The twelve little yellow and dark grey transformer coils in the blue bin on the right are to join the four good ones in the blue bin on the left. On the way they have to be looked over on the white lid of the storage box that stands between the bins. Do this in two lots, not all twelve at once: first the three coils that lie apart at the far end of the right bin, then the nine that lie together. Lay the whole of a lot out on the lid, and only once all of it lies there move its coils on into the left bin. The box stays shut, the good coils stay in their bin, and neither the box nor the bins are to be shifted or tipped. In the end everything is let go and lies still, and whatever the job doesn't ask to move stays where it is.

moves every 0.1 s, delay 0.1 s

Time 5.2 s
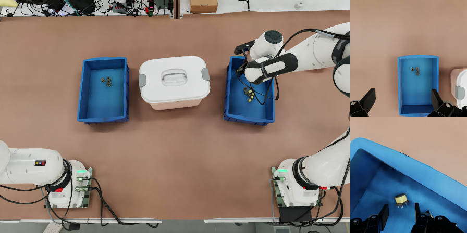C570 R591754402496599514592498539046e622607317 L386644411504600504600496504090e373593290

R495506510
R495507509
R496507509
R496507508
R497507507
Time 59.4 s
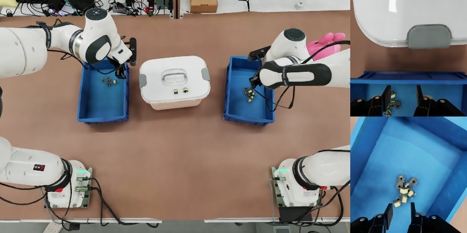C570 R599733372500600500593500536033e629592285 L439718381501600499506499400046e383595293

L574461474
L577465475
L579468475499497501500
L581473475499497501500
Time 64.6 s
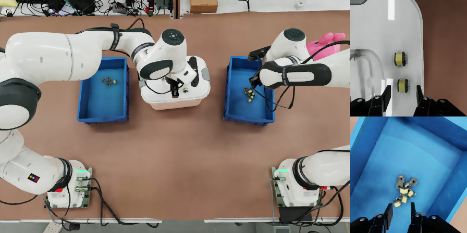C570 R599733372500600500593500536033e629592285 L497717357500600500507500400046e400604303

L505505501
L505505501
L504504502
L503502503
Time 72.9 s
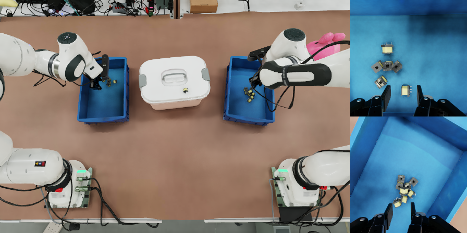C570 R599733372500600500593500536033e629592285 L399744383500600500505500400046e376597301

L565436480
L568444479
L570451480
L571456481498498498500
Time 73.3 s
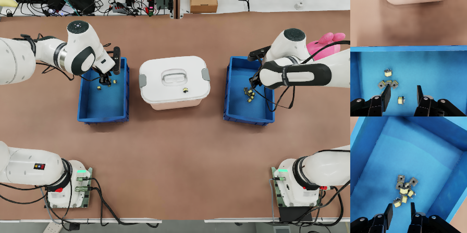C570 R599733372500600500593500536033e629592285 L419725379498600502504502400047e380593287

L573460482498498498500
L575463483497498498500
L577465483497498499500
L579467483497498499500
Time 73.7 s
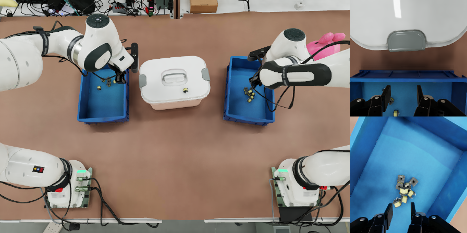C570 R599733372500600500593500536033e629592285 L441713373499600503505503400046e382592283

L582471484497499499500
L583476486497499499500
L583482489496499499500
L584486491496499500500
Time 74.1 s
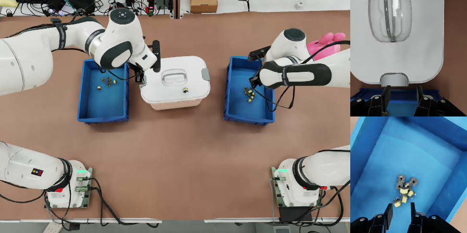C570 R599733372500600500593500536033e629592285 L464702366500600503506503400046e386593284

L586490492496500500500
L588493493496500500500
L585501493496500500500
L580508494497499501500
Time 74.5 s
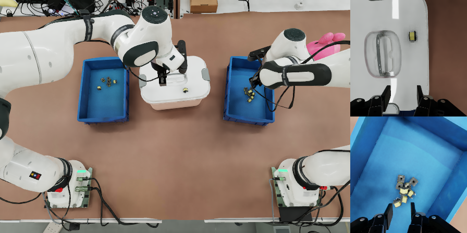C570 R599733372500600500593500536033e629592285 L488697361500600503506503400046e393597292

L562519498497499501500
L545527500497499501500
L526523504497499500500
L512514507
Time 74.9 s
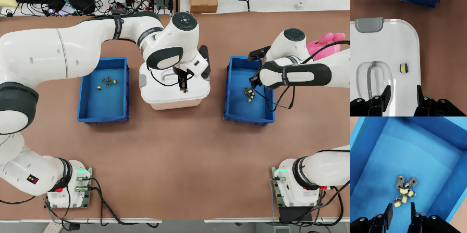C570 R599733372500600500593500536033e629592285 L506701357500600502506502400046e402603302

L506505508
L504499508
L503499507
L502500506
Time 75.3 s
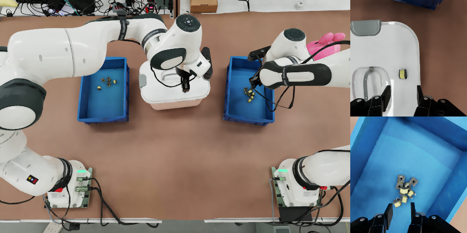C570 R599733372500600500593500536033e629592285 L508703358500600500506500400046e404606304

L501501505
L501503503
L500503502
L500503501
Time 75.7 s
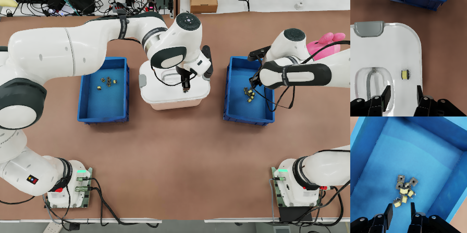C570 R599733372500600500593500536033e629592285 L508703359500600501507501400046e404606305

hold
hold
hold
L500498499
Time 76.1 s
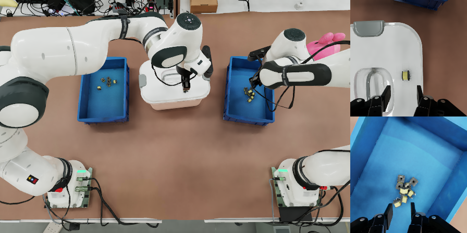C570 R599733372500600500593500536033e629592285 L508704360500600500507500400046e405607306

L500498499
L500499498
L500499498
L500499498
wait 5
L502510501500501500500
L506521501500502500500
L507533501
L508544500499503500500
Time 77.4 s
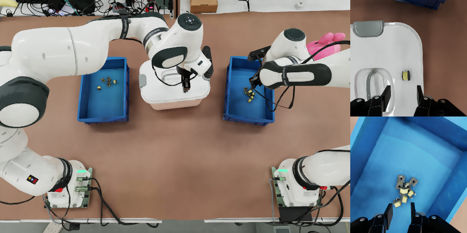C570 R599733372500600500593500536033e629592285 L508705360499600501506501400046e405607306

L508544500
L507540500
L504527499
L501515499
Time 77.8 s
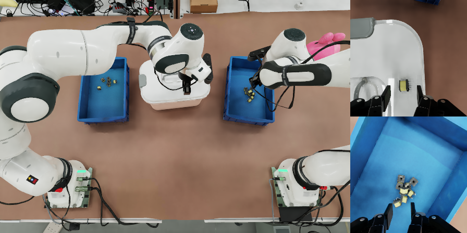C570 R599733372500600500593500536033e629592285 L510716359498600499503499400046e407611310

L500507499
L499503500
L499503500
L499503500
L499503500
L499503500
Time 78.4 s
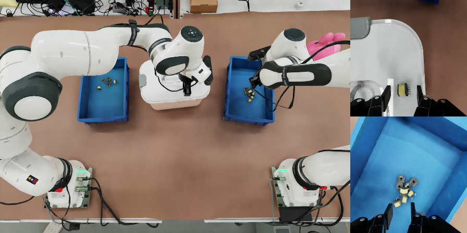C570 R599733372500600500593500536033e629592285 L510718359499600498503498400046e408612311

L498503500
L497501500
L497499500
L497497500
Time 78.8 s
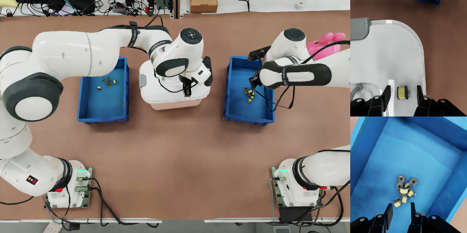C570 R599733372500600500593500536033e629592285 L510719359500600499503499400046e408612311

L498497500
L499498500
L499499499500500500460
L500501499500500500460
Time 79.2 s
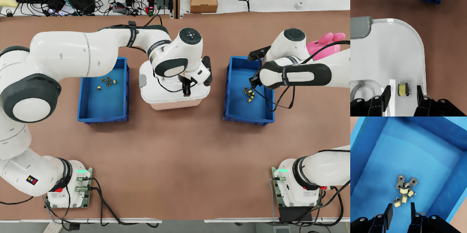C570 R599733372500600500593500536033e629592285 L510718359499600500503500400045e408611310

L501502499499500500460
L501501500499500500472
L501501500500500500485
L501501500500500500485
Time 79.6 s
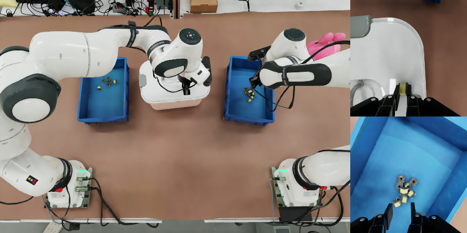C570 R599733372500600500593500536033e629592285 L509718359499600500503500400016e408611310

L502501500500500499485
hold
hold
hold
hold
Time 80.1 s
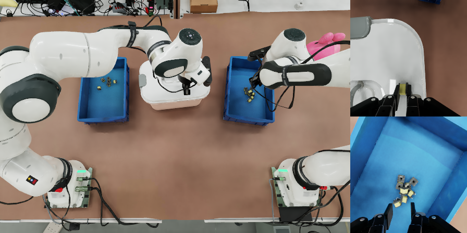C570 R599733372500600500593500536033e629592285 L510718359500600500503500400015e408611309

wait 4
L496489500
L494478500
L475465503
L456456503
L431460503
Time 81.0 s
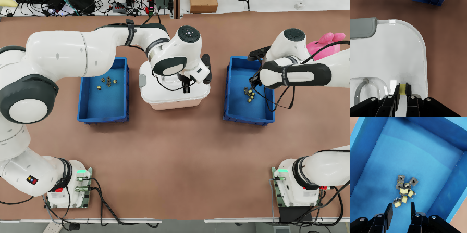C570 R599733372500600500593500536033e629592285 L508715361501600501505501400015e405609308

L413469502498501501490
L402484501
L400495499
L403505499
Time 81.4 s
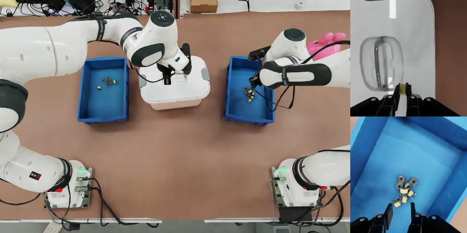C570 R599733372500600500593500536033e629592285 L486706365500600500506500400015e394599299

L406511499
L409515500
L411518501
L414521501501501499490
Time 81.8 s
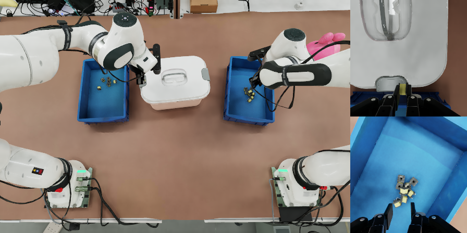C570 R599733372500600500593500536033e629592285 L457711368499600499506499400015e386594287

L416523501
L419527502
L421529502
L425534503
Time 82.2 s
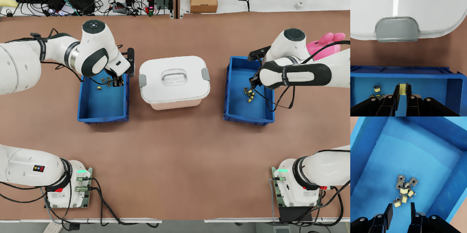C570 R599733372500600500593500536033e629592285 L431720370499600500507500400015e381592281

L427538503
L433544504
L437550505
L451555506
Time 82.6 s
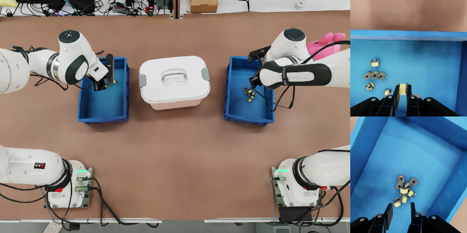C570 R599733372500600500593500536033e629592285 L407731371500600501508501400015e378592283

L462558507499503500490
L479553506498503500490
L490546506498504500490
L498533506498504500490
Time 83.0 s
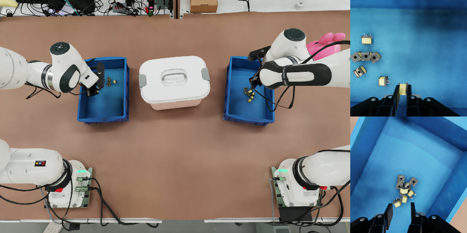C570 R599733372500600500593500536033e629592285 L394746371500600501509501400015e376594293

L501521507499504500490
L502511509
L502506510
L501504510
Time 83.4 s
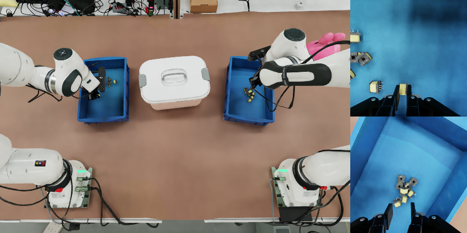C570 R599733372500600500593500536033e629592285 L394753370501600500508500400015e375597300

L501504510
L501505510
L501505509
L502505509
L502505509
L502505509
L502505508
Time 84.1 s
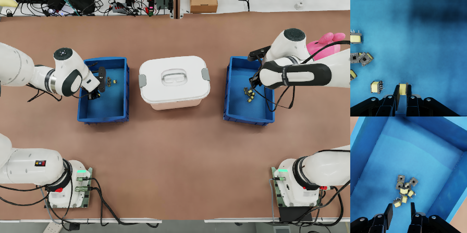C570 R599733372500600500593500536033e629592285 L394753371500600500506500400015e375597300

L501504506499500501518
L500502503499500501519
L500500500499500500518
L500498498499500500509
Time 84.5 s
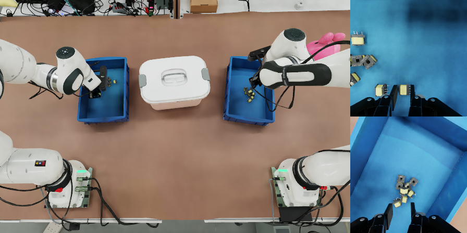C570 R599733372500600500593500536033e629592285 L395754373500600500506500400029e375598303

L499497497
L499497497
L500497498
L500497498
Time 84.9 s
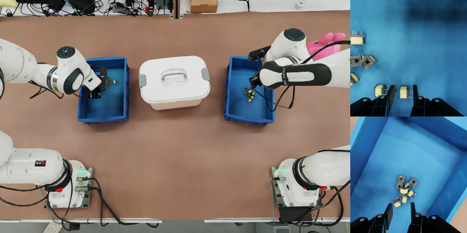C570 R599733372500600500593500536033e629592285 L394755373500600499506499400034e375598303

L500496499
L500496499
L500496499
L500497499
L500497499
L500497499
L500498498
L501499498
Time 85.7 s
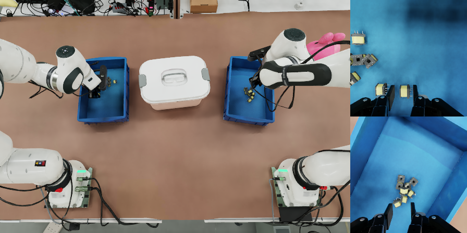C570 R599733372500600500593500536033e629592285 L394754373500600499506499400034e375598303

L501500497
L501501497
L500501497
L500501498
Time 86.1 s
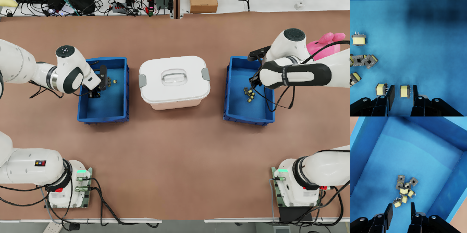C570 R599733372500600500593500536033e629592285 L395754373500600499506499400034e375598303

L499501498
hold
hold
hold
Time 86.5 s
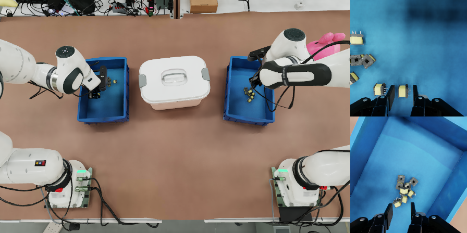C570 R599733372500600500593500536033e629592285 L394754373500600499506499400034e375598302

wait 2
R499511502 L501487501
R498521504 L501475501
R498533505 L500453500
R498541505 L498436498
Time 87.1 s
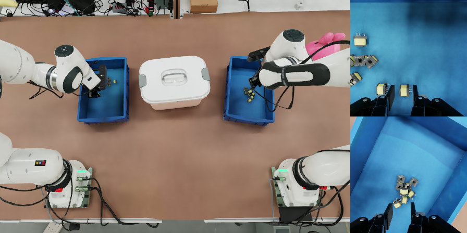C570 R599735373500600499593500536033e628593287 L395751373501600499506499400034e375597299

R499539505 L497422498
R500534504 L497414498
R501520504 L498417499
R502509504 L500423500
